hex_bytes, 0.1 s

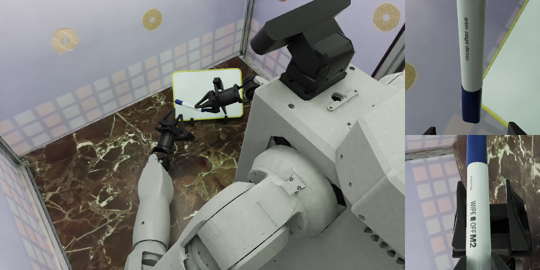R 5 827 738, -91 40 -9, 40 91 -4, 15. L -78 873 742, 28 -26 92, 50 86 9, 44. Camera 1030, 2 80 59, 100 -2 0

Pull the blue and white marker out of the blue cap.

7F8801809800800800FFF8067FD88A80780E81F80D
